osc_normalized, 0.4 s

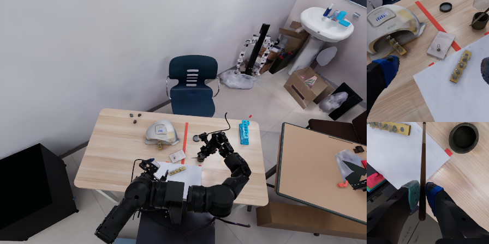R 304 -106 151, -19 32 -93, 58 -73 -37, 6. L 205 128 195, 81 -39 -44, -49 -86 -13, 94. Camera -160 -11 1254, 53 3 -85, 11 -99 3

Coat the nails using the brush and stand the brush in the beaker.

[-0.106, 0.275, -0.032, 0.054, 0.068, -0.015, 1.00, 0.000, 0.000, 0.000, 0.000, 0.000, 0.000, -1.00]
